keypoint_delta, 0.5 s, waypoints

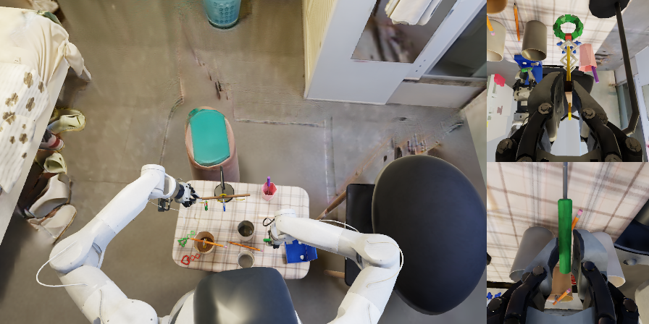R 140 1325 258, -11 99 -2, 12 0 -99, 13. L -164 1187 390, 50 87 4, -8 0 100, 8. Camera 1433, 2 91 42, 100 -2 0

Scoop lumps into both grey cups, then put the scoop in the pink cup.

R503507497510502488506501513 L500501501501500489499499504
